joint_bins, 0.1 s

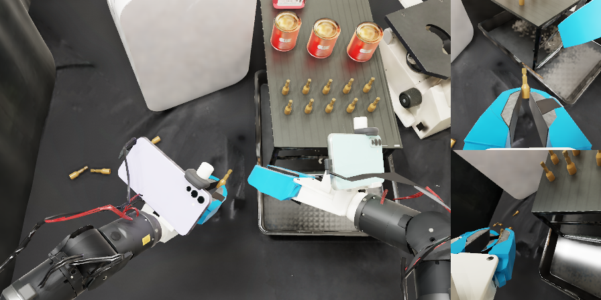R joints -8 61 -44 58 58 103, 297 -98 209, 53 63 -57, 22 -75 -63, 26. L joints -43 68 -46 1 26 133, 287 -16 154, 52 -53 -67, -70 -72 2, 10. Camera 47 -20 886, 40 -1 -92, 1 -100 2

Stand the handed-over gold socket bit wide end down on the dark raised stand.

128 128 129 129 128 128 49 129 127 130 125 125 132 0
